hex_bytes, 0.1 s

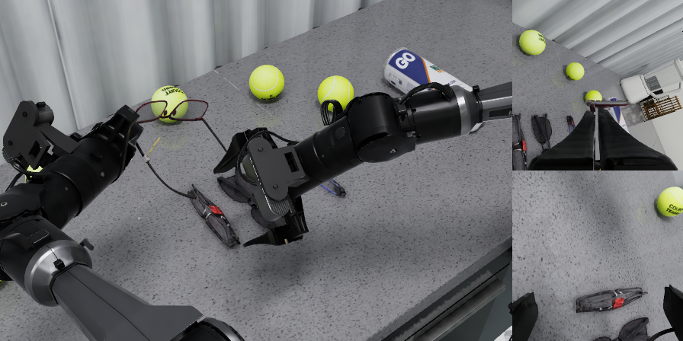R -22 594 597, -68 71 18, -36 -53 77, 100. L -155 483 610, 29 22 93, 54 -84 3, 2. Camera 724, 0 67 74, 100 0 0

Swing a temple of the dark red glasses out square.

800800800800800800000800800800800800800FFF
